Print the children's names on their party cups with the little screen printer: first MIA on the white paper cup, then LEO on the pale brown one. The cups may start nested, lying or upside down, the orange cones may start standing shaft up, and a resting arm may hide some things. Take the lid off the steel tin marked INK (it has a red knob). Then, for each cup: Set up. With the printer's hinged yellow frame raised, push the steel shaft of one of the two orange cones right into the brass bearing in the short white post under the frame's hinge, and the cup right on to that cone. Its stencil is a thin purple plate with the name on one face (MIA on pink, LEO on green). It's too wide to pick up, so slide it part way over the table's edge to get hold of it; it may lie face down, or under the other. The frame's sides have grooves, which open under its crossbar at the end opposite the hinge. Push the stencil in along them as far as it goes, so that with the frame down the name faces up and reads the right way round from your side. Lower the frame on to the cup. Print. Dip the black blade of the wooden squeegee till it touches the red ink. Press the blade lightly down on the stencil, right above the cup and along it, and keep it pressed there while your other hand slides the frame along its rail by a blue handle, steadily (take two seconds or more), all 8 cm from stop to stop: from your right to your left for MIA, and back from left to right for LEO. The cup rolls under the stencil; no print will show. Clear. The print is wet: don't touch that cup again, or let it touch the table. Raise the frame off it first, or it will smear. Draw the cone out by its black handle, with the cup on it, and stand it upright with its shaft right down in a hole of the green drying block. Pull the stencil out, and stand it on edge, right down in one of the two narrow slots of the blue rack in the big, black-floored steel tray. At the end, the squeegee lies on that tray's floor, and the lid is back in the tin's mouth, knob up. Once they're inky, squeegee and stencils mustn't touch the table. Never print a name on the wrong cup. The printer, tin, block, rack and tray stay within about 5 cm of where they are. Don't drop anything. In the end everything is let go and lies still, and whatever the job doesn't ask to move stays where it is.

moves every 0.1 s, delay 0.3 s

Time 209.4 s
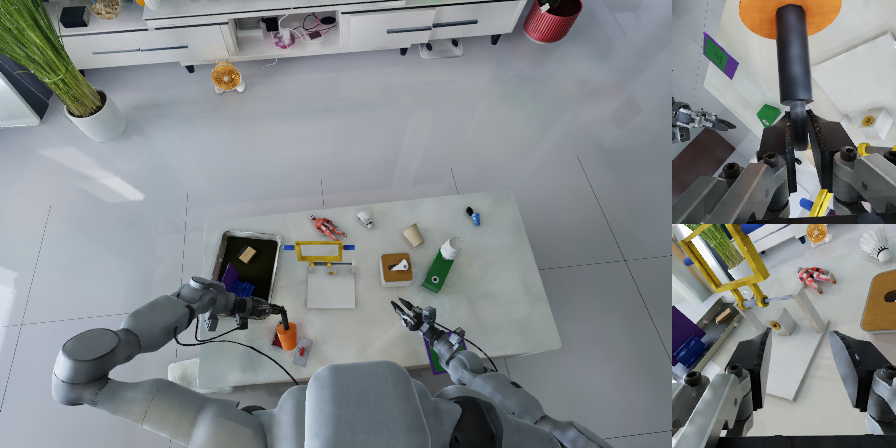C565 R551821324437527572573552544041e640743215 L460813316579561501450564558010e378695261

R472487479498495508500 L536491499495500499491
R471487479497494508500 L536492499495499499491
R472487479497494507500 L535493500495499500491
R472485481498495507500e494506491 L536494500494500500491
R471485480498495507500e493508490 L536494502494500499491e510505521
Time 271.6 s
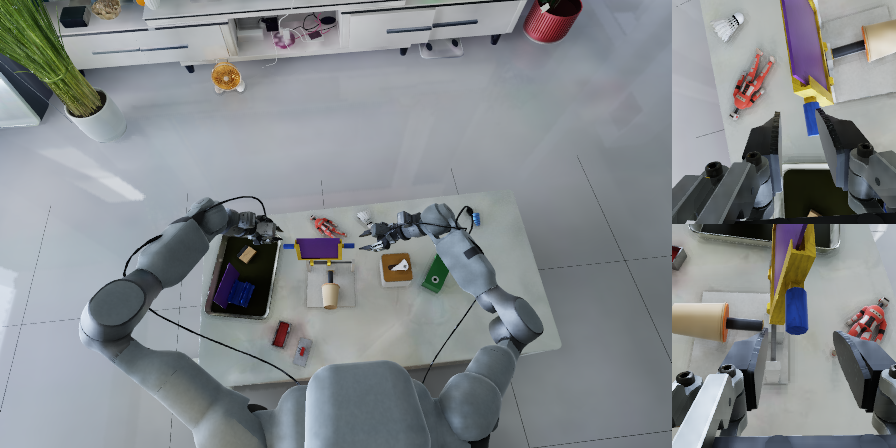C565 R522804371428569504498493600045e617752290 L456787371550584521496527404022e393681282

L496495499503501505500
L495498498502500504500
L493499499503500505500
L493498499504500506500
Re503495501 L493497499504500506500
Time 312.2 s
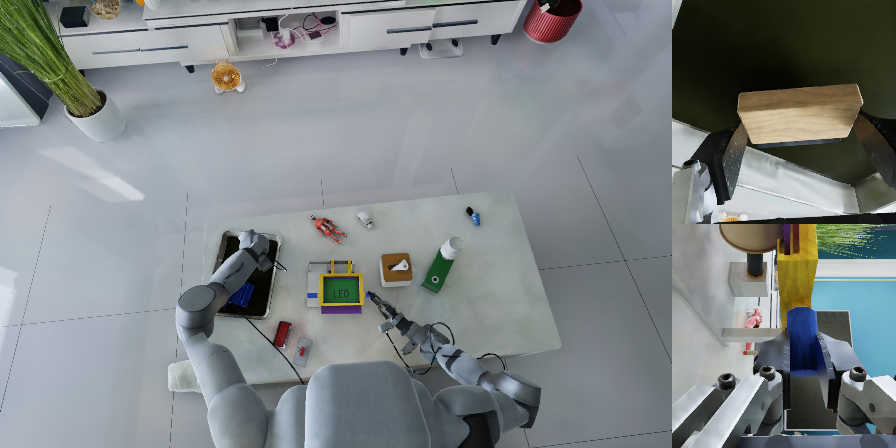C565 R531846337427501568499400499018e621772246 L414867387481593532417502444064e411742295

R504501502 L506501501
R503501502 L507499502
R503500502 L507499502
R504500502 L507499502
R503501502 L506498501
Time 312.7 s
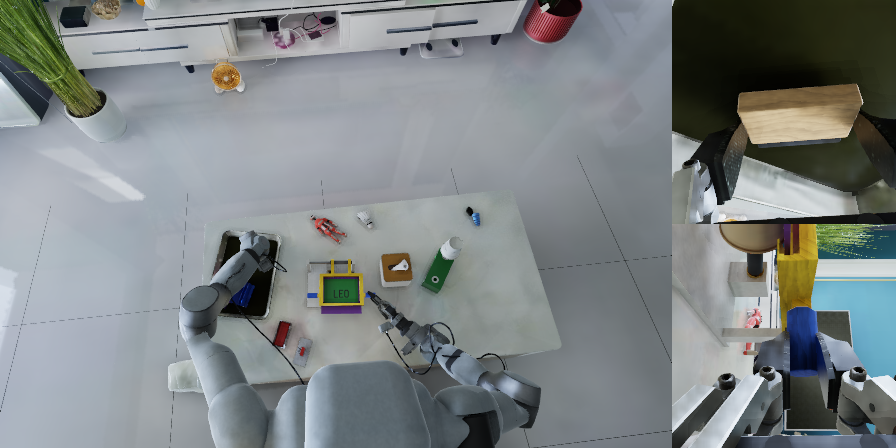C565 R531846337427501568499400499018e621772246 L414869387481593532417502444064e413743295

R503501502 L507498501
R504500502 L506499501
R504501502 L505498502
R503501502 L505498502
R503500502 L505498501
R503500502 L506498501
R503501502 L506498501
R504501502 L505498502
R503500502 L504498502
R503500502 L504498502
R503501502 L506498501
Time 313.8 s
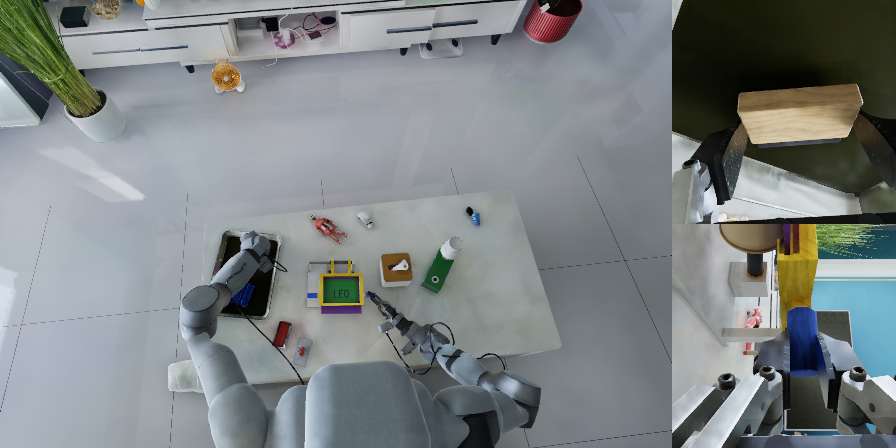C565 R531846337427501568499400499018e621772246 L415869387481593532417502445064e413743295

R503501502 L506498501
R504500502 L505498502
R504501502 L503498502
R503501502 L503498502
R503500502 L504498502
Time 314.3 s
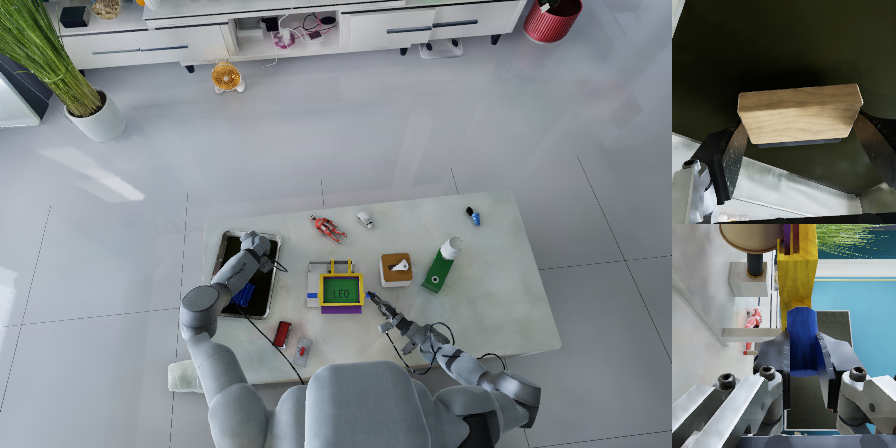C565 R531846337427501568499400499018e621772246 L415869387481593532417502445064e413743295

R504501502 L504498502
R504501502500501500509 L504499502501500499519
R503500502 L503499501501500499519
R503501502 L501500500500500500517
R503501502 L499500499500500500506
R504500502
R503500502
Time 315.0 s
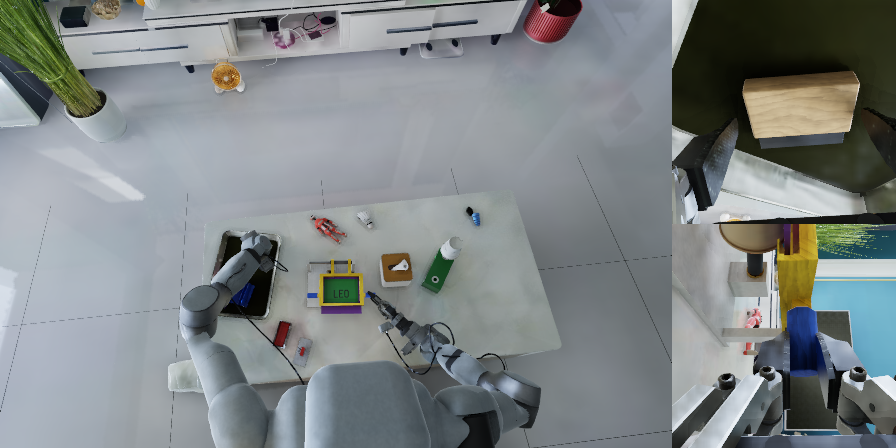C565 R531846337427501568499400499018e621772246 L416868387482593533417503445079e413743295

R503500502
R502492503493501500500 L498485500
R501483503486501500500 L499470500
R500472503483500500500 L500460503
R498467504482500501500 L504460503
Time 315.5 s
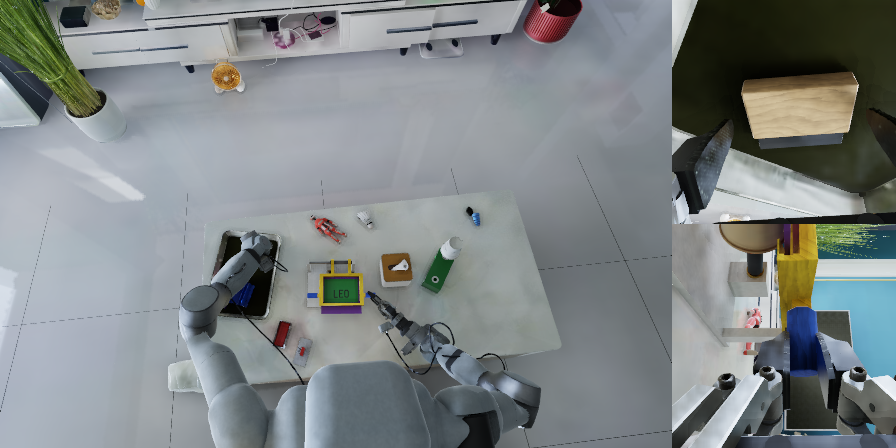C565 R531846337427502568498400502018e622770245 L416868387482593532417503445082e412742295

R497466507482500501500 L504476502
R496467509482499501500 L503491501
R495467512483499501500 L502500498
R495467515483500501500
R495468518483500501500
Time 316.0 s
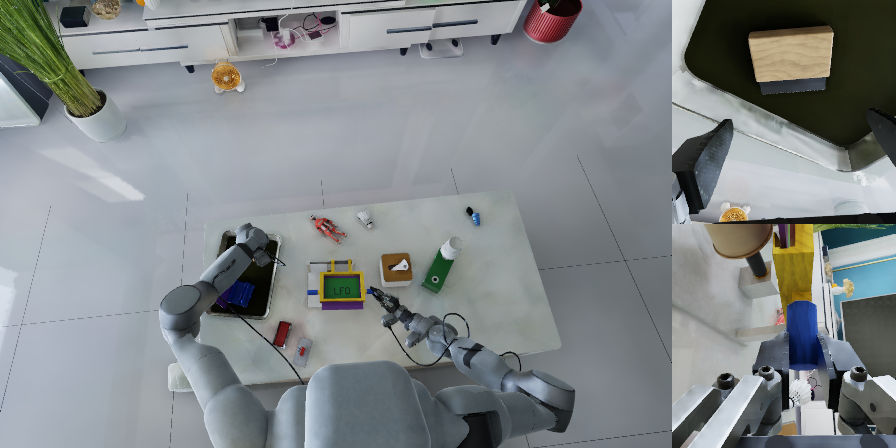C565 R532836339428529563497408539019e635755246 L416853388482593533417504445082e405735293

R495469520483499501500
R496470523484499501500
R496472525484500501500
R497475526483501501500
R497477528483501501500
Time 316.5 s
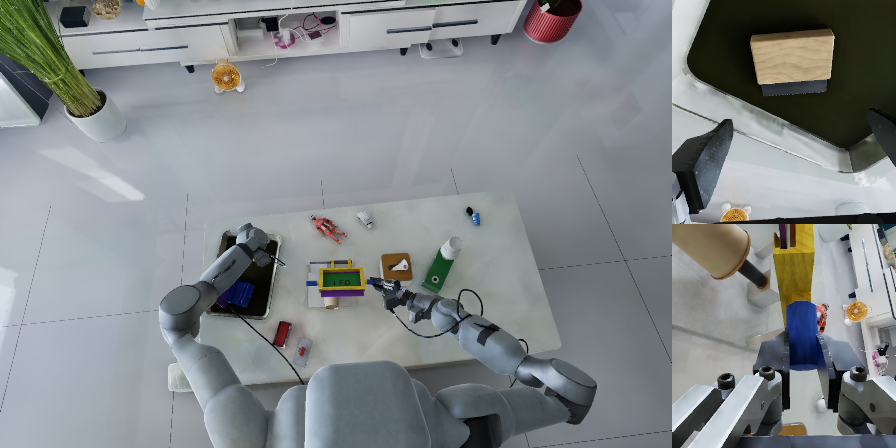C565 R532825345428550549497428569018e639747252 L416853387482593533417503445082e404735293

R497480530483500501500e485514526
R498482533483500500500e481516530
R499485535483502500500
R501488535484502500500
R502492525491502501500
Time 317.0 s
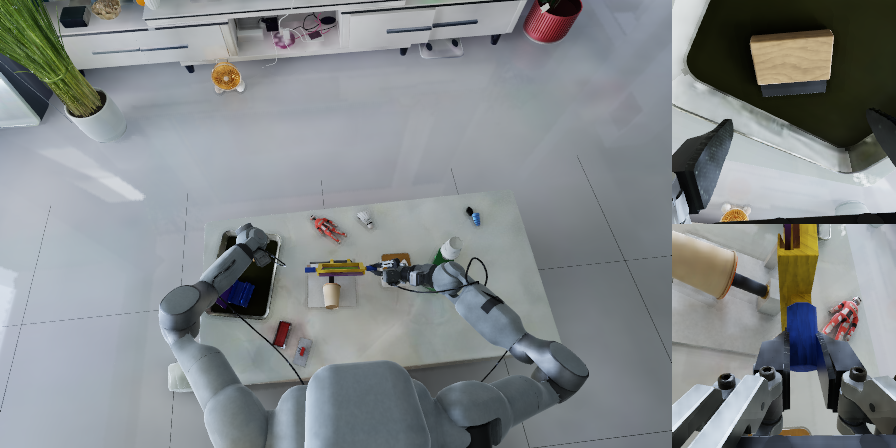C565 R531817355428564527496456590018e635749263 L416853387482593533417503445082e404735293

R502495523492502500500
R501498519489501500500
R499498521490501500500
R501499516494501500500
R501499513495501500500
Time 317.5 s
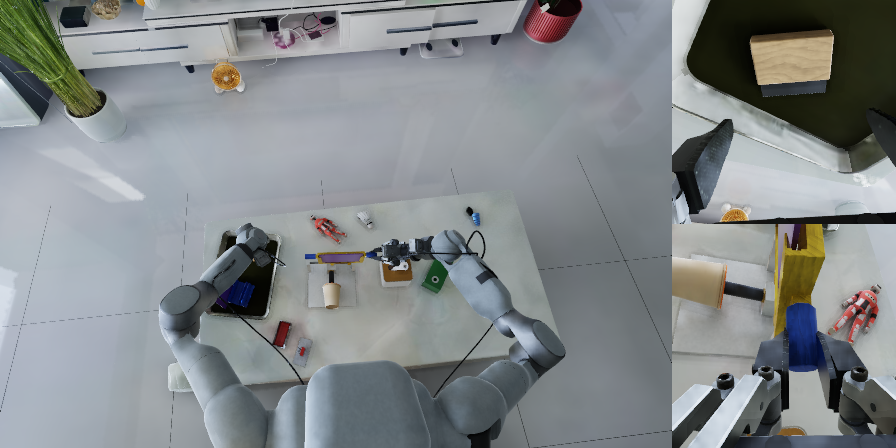C565 R531814364428568514497476597019e627752276 L416853387482593533417503445082e404735293

R501500511494501500500
R501500512494501500500
R501500512495501500500
R501501512495501500500
R501501511495501500500
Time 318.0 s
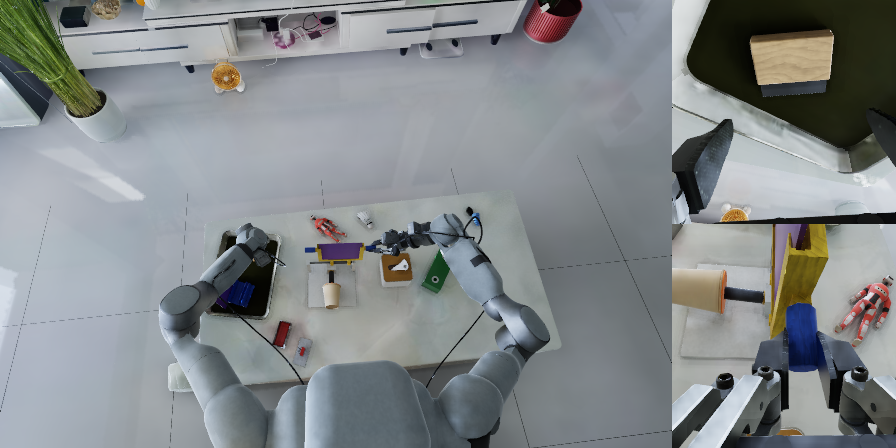C565 R531814370428569505497489599019e621753285 L416853387482593533417503445082e404735293

R501500508
R501500505
R501500503
R500500503
R500500503
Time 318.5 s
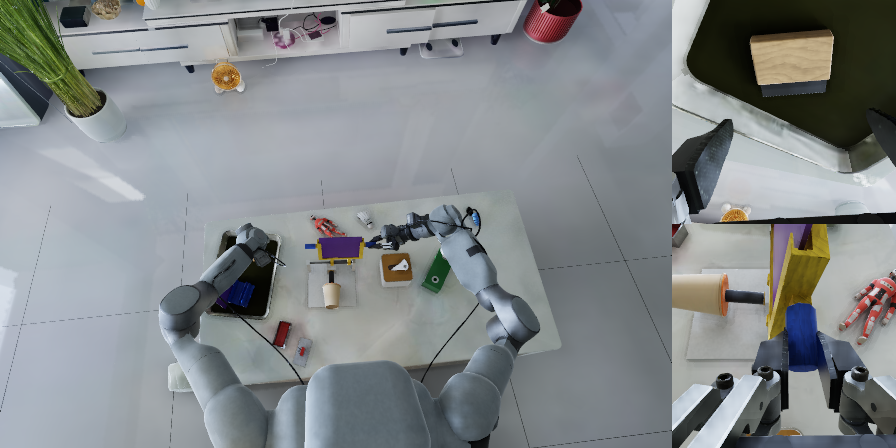C565 R531814373428569500497497600019e616752291 L416853387482593533417503445082e404735293

R500500502
hold
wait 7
R500499501500500500517
R500499501500500500517
R499500499500500500513
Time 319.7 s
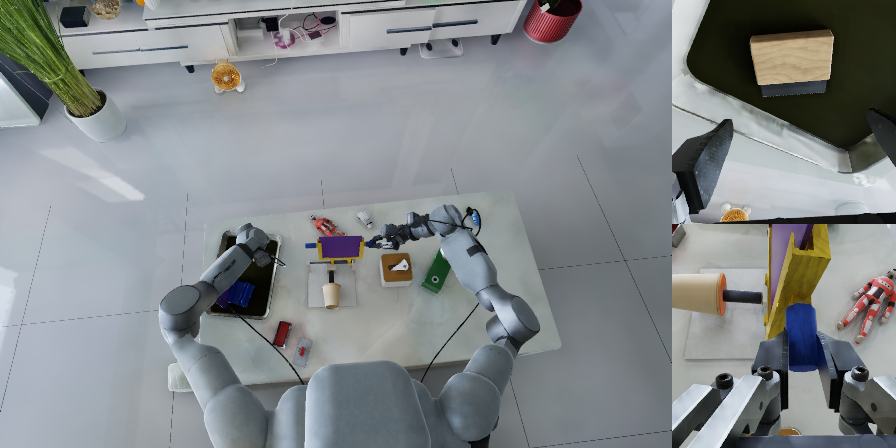C565 R531814374428569501497497600020e616752291 L416853387482593533417503445082e404735293

R499501498
R499501496
R499500496
R499500496
R511489497
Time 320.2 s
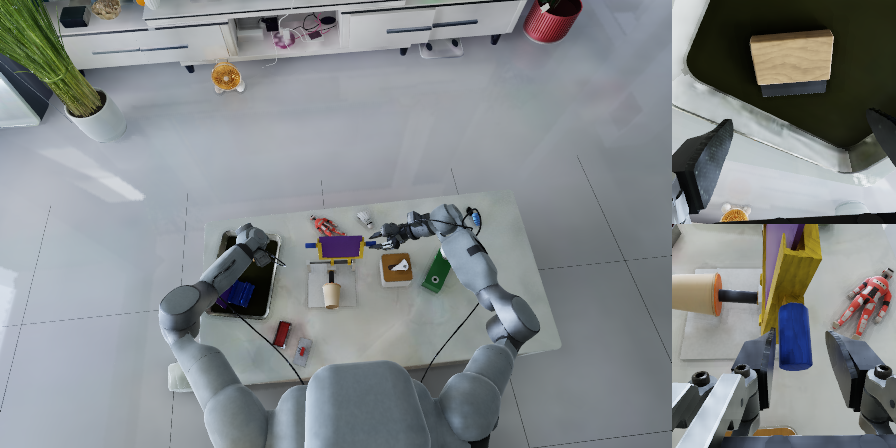C565 R531814375428569502498496600035e617751290 L416853387482593533417503445082e404735293

R522478496
R523473494503496498505
R515475489506492497505
R502485481511489496500
R495495477514489495500e521487485
R488504473516488496500e520491482
R486510473516489496500
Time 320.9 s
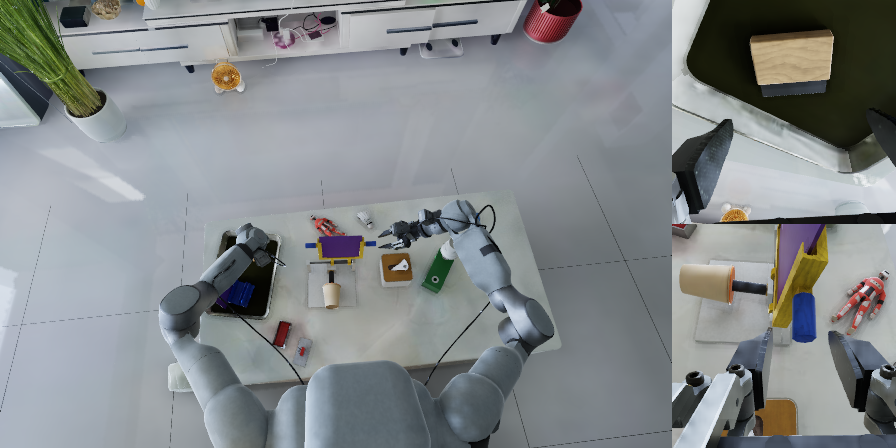C565 R539805372430572501492490599040e623747287 L416853387482593533417503445082e404735293

R484517476516490496500
R482520478517490497500
R480524481517490498500
R480528482516491498500
R478531485515491499500
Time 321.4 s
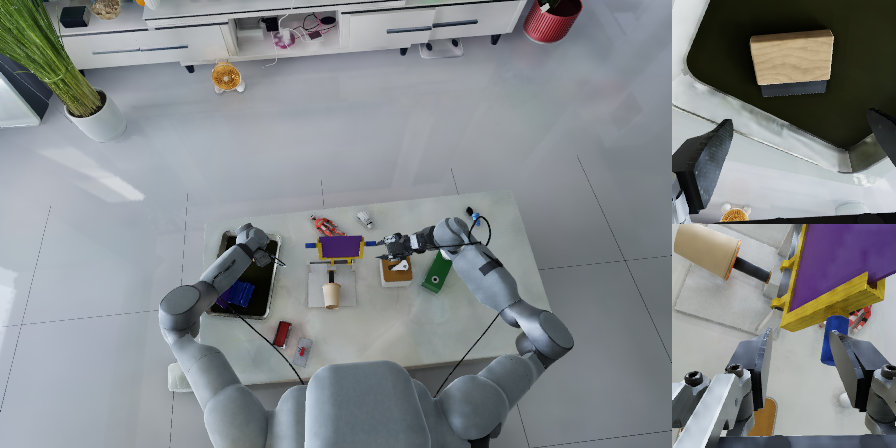C565 R535808363435575513475462589040e630745279 L416853387482593533417503445082e404735293

R478532486514490499500
R478532488514490500500
R478531489514490500500
R480534489513490500500
R480534490513490501500e488521494
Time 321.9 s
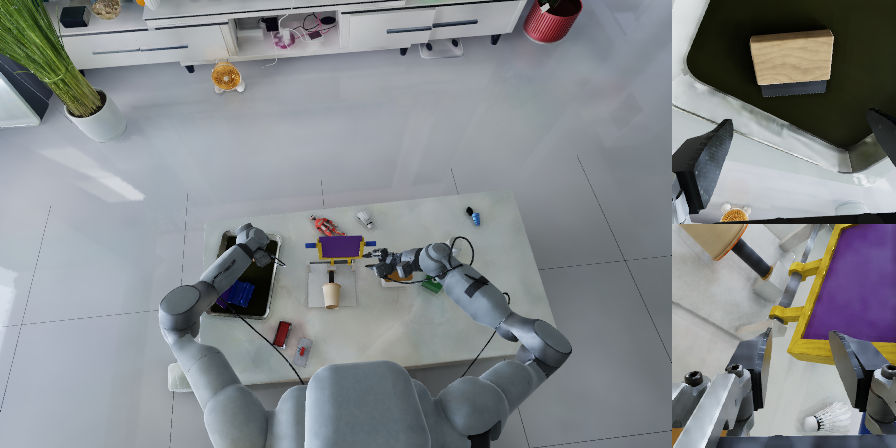C565 R525822359434571526461438568040e630749274 L416853387482593533417503445082e404735293

R482534490513489501500e487521494
R484533489512489501500
R491522493507494500500
R493520492505494501500
R491518494508492501500
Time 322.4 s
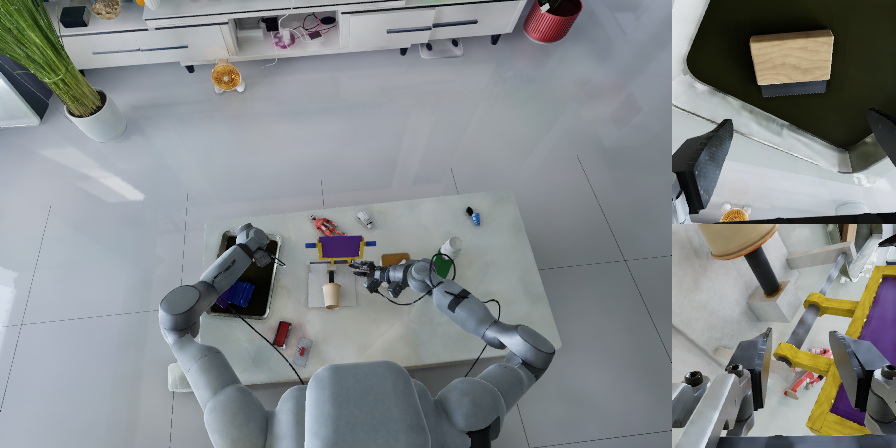C565 R515836356428562531451423540040e625758272 L416853387482593533417503445082e404735293

R492522491507492500500
R495515493504495500500
R497512495503496501500
R496511495504496501500
R496512494503496500500
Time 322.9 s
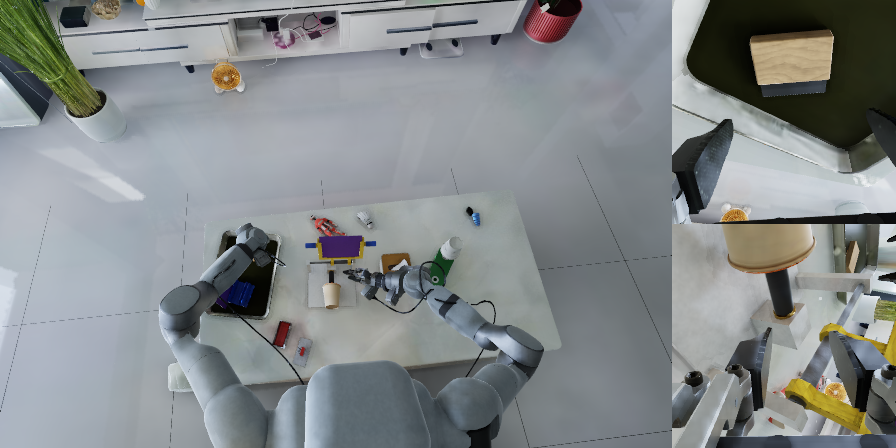C565 R511845353423556529448417523040e621762272 L416853387482593533417503445082e404735293

R496510495502496500500
R497509496503496500500
R497509497503497500500
R497509496503497500500
R498507497502497500500
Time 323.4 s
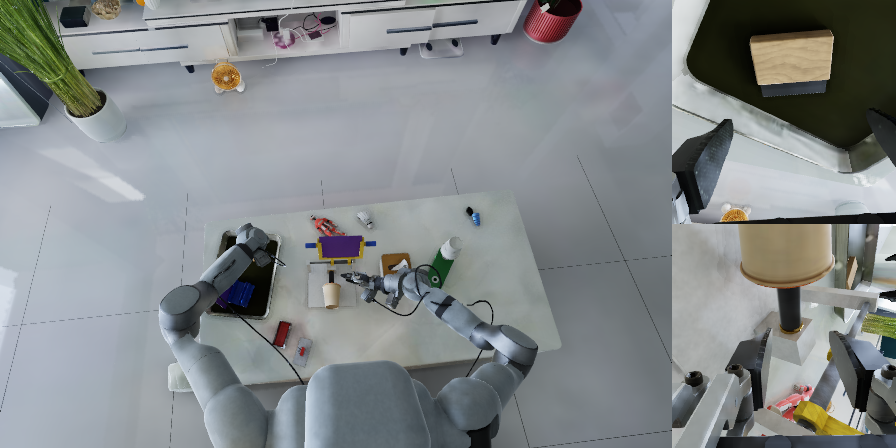C565 R509849352420553528449415513040e619764273 L416853387482593533417503445082e404735293

R500505498
R500502500
R499501499
R499502498
R499502498
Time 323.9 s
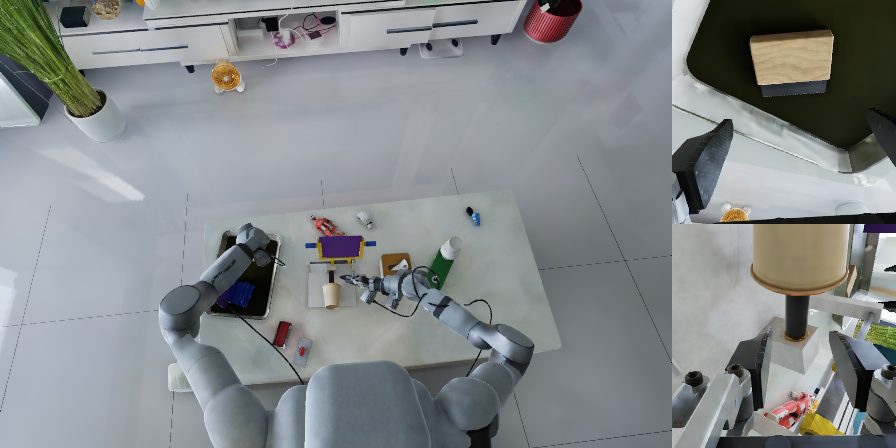C565 R508851352419552527449415509040e618765274 L416853387482593533417503445082e404735293

R499502498
R499502498
R499502498
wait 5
R489507503
R480512506
R481509505
R488507507
R490508507
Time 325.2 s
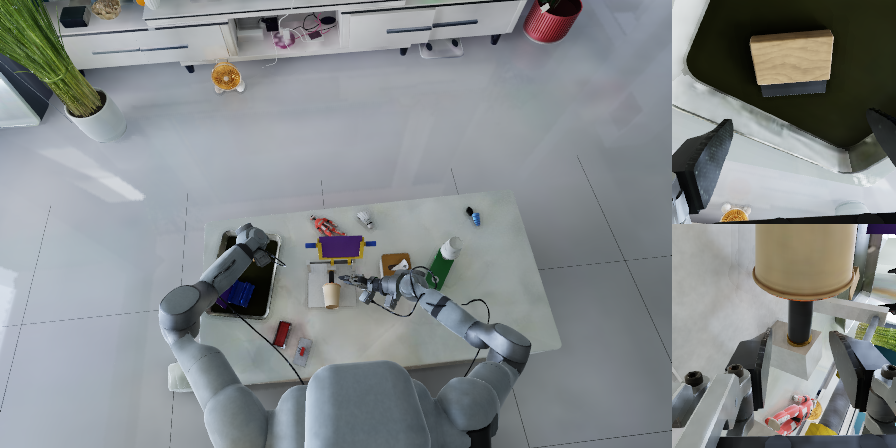C565 R505853352419552526448415509040e616766275 L416853387482593533417503445082e404735293

R488506506
R492504505
R494503505
R494503504
R494503504
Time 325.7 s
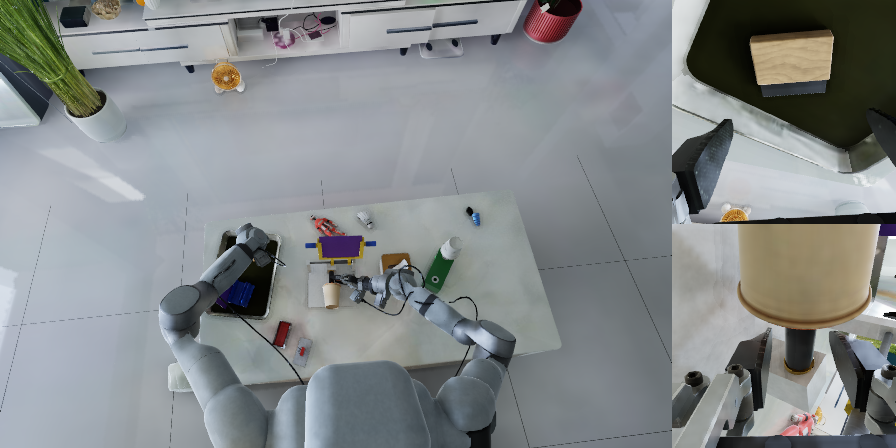C565 R498857354419552526448415509040e609770278 L416853387482593533417503445082e404735293

R495502505
R494502505
R495501504
R497500502500501500460e499497505
R500499502500501500460e501496504
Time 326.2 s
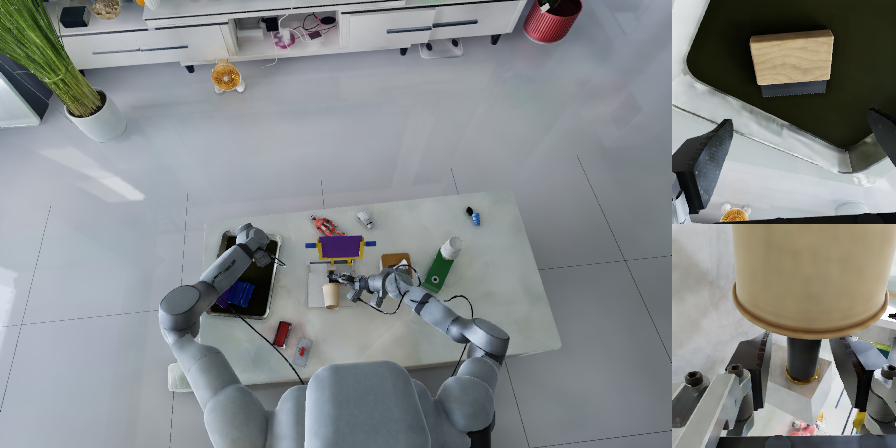C565 R495859355419552526448415509040e606771279 L416853387482593533417503445082e404735293

R500498501500500500471
R501499501500500500480
R501499501500500500480
R501499501500500501480
hold
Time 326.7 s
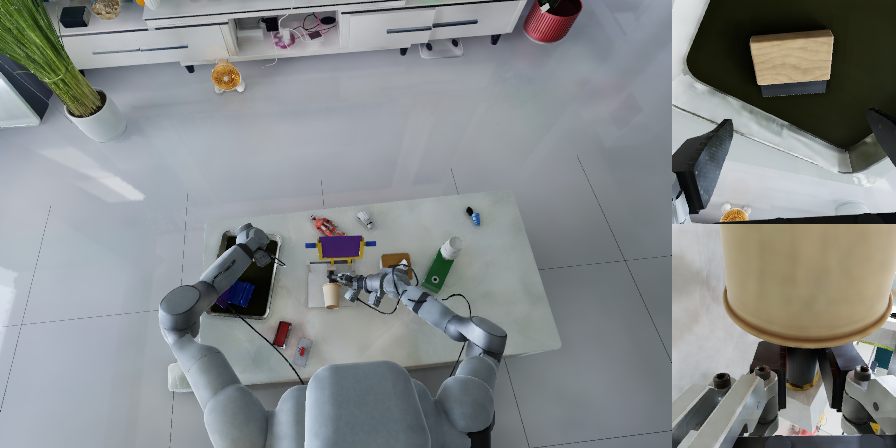C565 R494860355419552527448415509021e604771280 L416853387482593533417503445082e404735293

hold
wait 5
R501498492
R501497484
R500495477
R496494473
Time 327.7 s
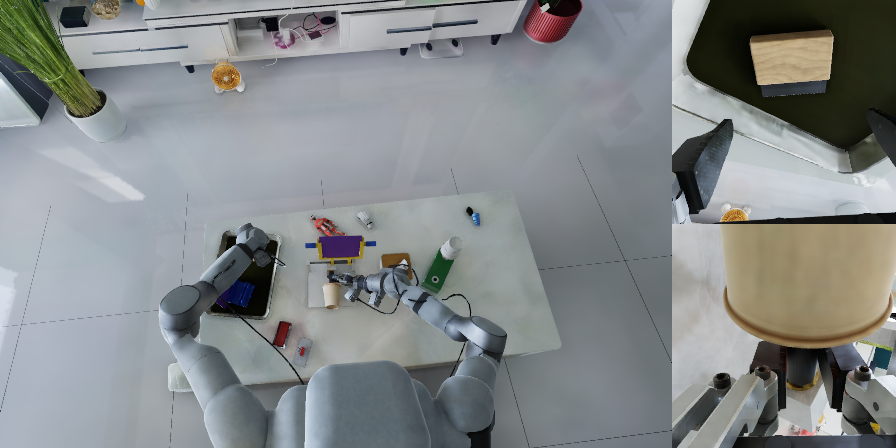C565 R495860355419552527448415509021e606771279 L416853387482593533417503445082e404735293

R494482473
R494471475
R499466486499506502490
R504471494497513502490
R508479495494516502490
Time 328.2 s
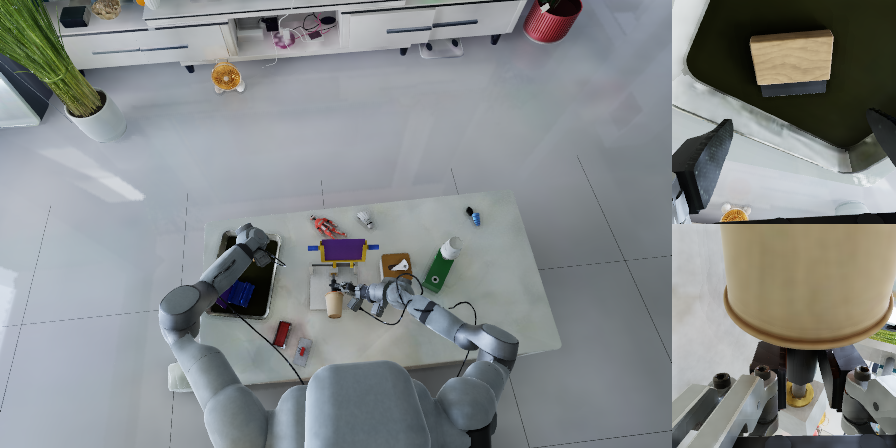C565 R496857345420553527447416510021e612769274 L416853387482593533417503445082e404735293

R508482496494517502490
R510482499494517502490
R510483498493517502490
R512482500493517502490
R512481499494517502490
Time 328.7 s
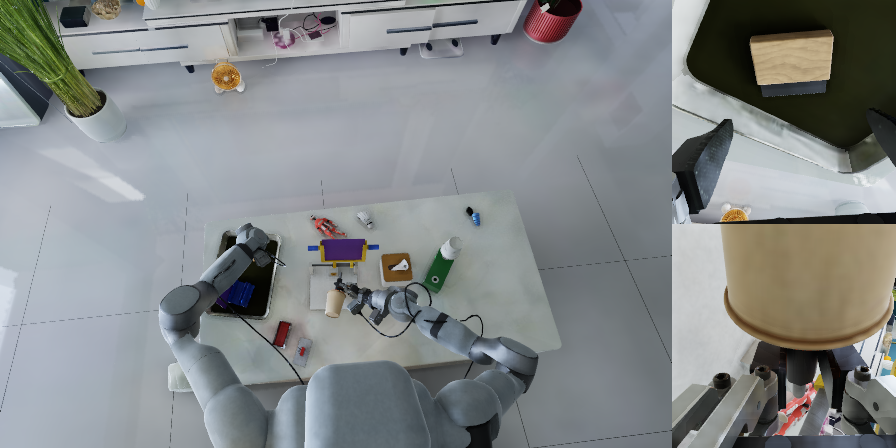C565 R501847344428555543454416529021e621767265 L416853387482593533417503445082e404735293

R513481499493517502490e504503480
R513481499493517503490e503504481
R515479501493518504490
R517480500493517504490
R519479500492516505490
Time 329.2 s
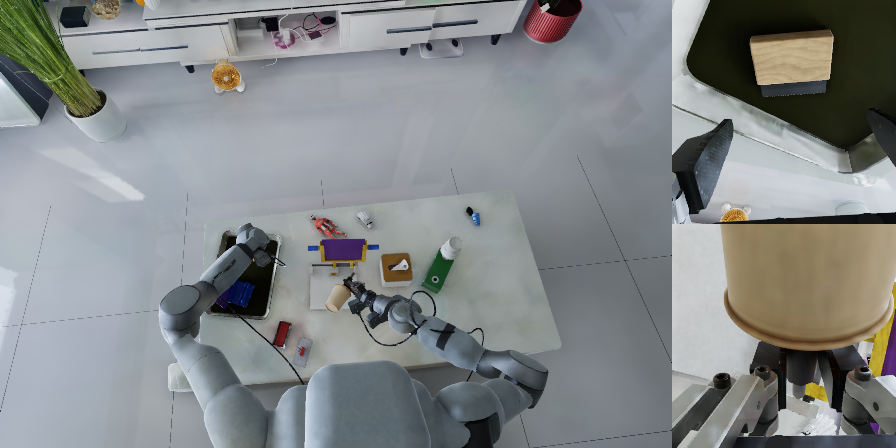C565 R510839345443560557468421552021e624766257 L416853387482593533417503445082e404735293

R520480501492516505490
R523479503493516506490
R524480502493516507490e501504476
R528481503493515508490e500504472
R527483503493515510490
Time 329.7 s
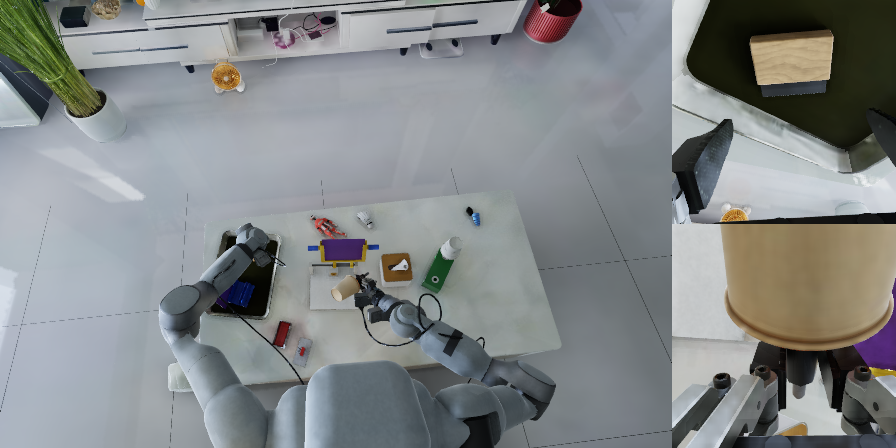C565 R520831347458565564492427568021e626766250 L416853387482593533417503445082e404735293

R531485504494514510490
R532486504494512510490
R533489505494510510490
R533490506495510511490e501498473
R535494506496510512490e499499470
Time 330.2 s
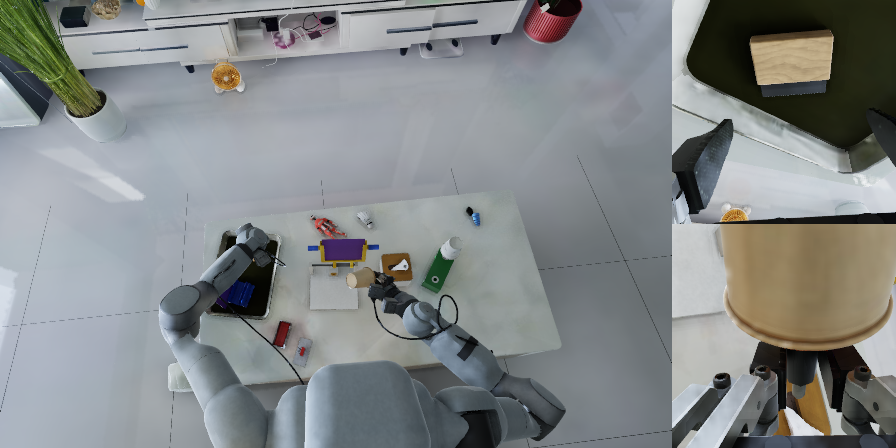C565 R535823348465567565522438575021e628765238 L416853387482593533417503445082e404735293

R535499504496509513490
R537502505496508512490
R538503505496508512490
R538506505497507513490
R538508504497507514490
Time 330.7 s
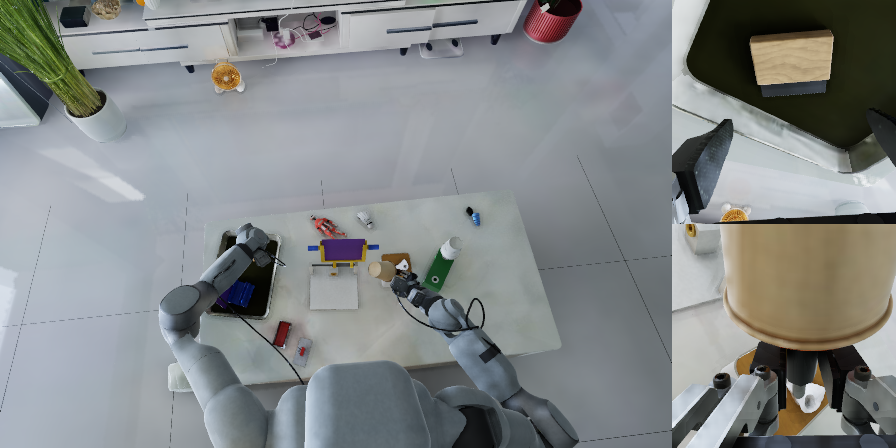C565 R551819351460564566545451575021e629763226 L416853387482593533417503445082e404735293

R538512504497507514490
R536512504498506513490
R536515503498506513490
R535516503498506514490e488511493
R535518503498507514490e486514495
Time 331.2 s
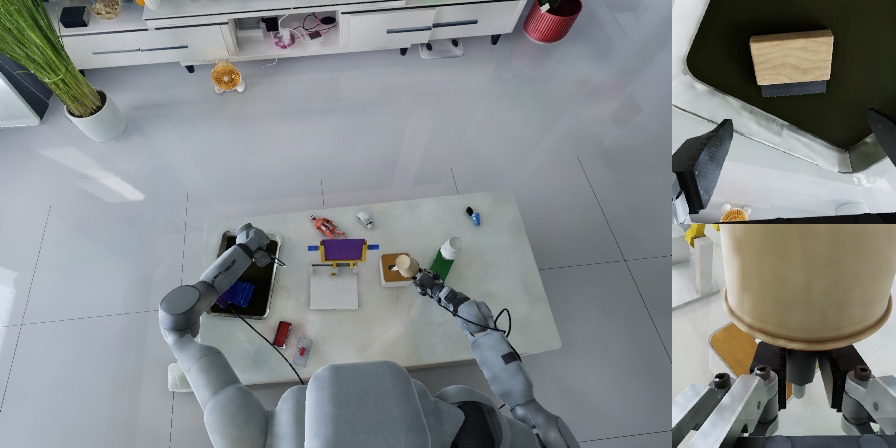C565 R568821354453556568563468570021e629761219 L416853387482593533417503445082e404735293

R535518504499507514490
R534518504499507513490
R532518503499506511490
R520512501499504507490
R516510501500504506490
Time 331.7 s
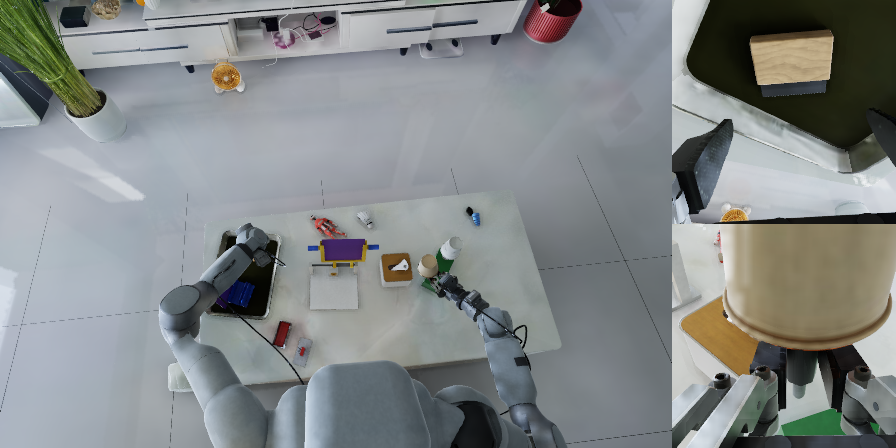C565 R584828355447544572575486564021e624766217 L416853387482593533417503445082e404735293

R513508501500503507490
R514510501499503506490
R512507502500503505490
R507505501500502504490
R503506500
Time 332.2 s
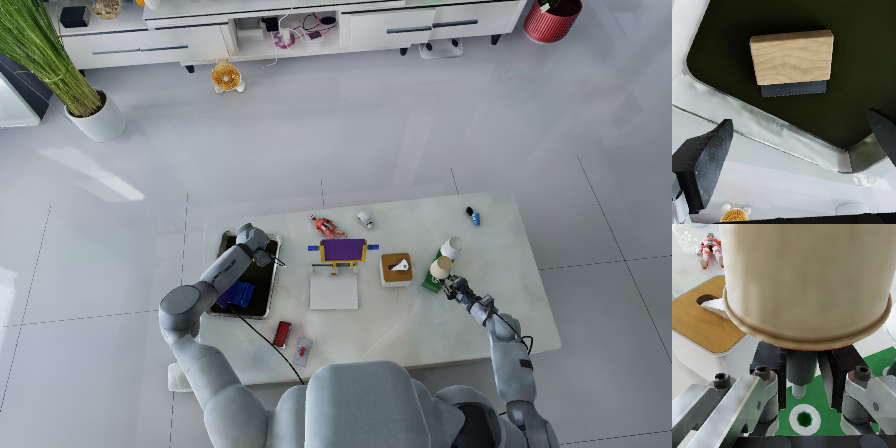C565 R594834355447538576581496559021e621769219 L416853387482593533417503445082e404735293

R500505500
R498507500
R498508499
R498508500
R498504500
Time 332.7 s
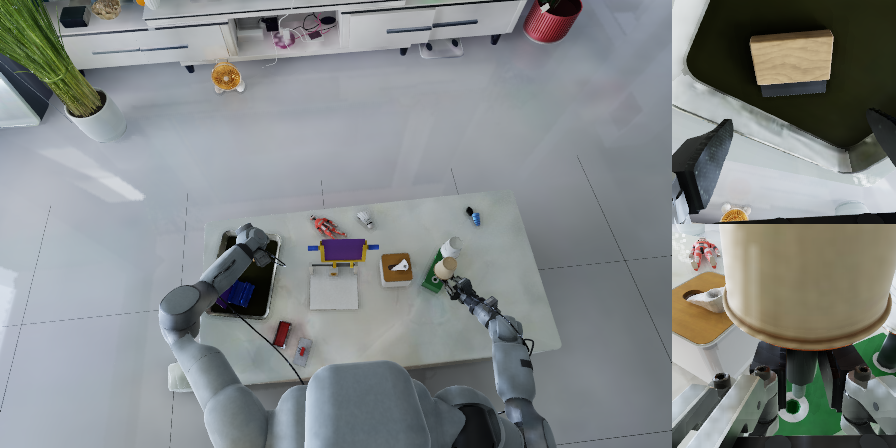C565 R597837356447536577582499557021e620771220 L416853387482593533417503445082e404735293

R498502499
R498500499
R497500499
R497500500
R497500500
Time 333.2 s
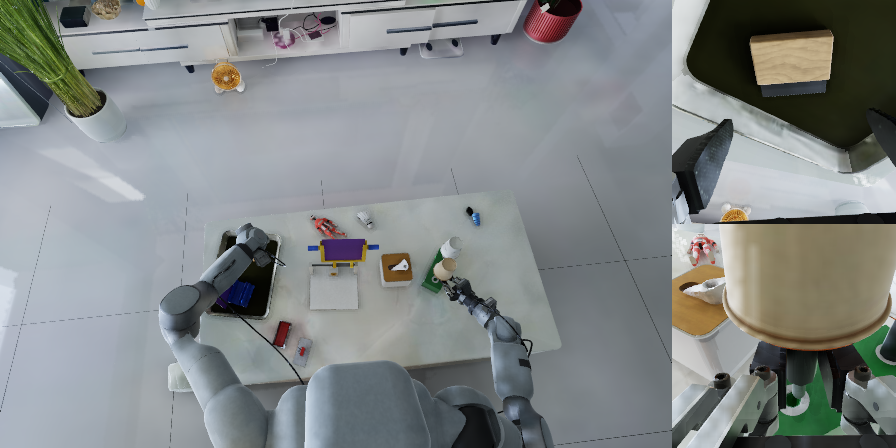C565 R597840356447536577582499557021e619772221 L416853387482593533417503445082e404735293

R498499500
R498500499
R498500499
R498500499
R498500499
R498500499
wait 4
R498500499
R496501498499500500490
R496504498
R498506500
R500508501
R501508501
R500508501
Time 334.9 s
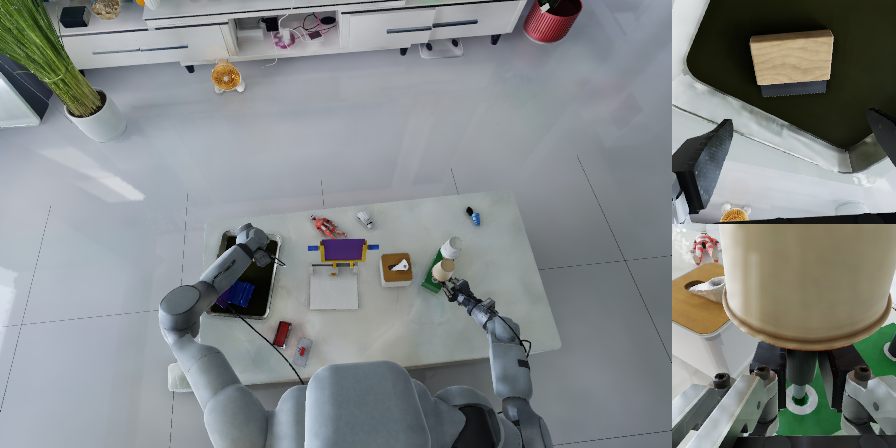C565 R596841355447537576582500557021e619772221 L416853387482593533417503445082e404735293

R500508501
R500506501
R500503500
hold
hold
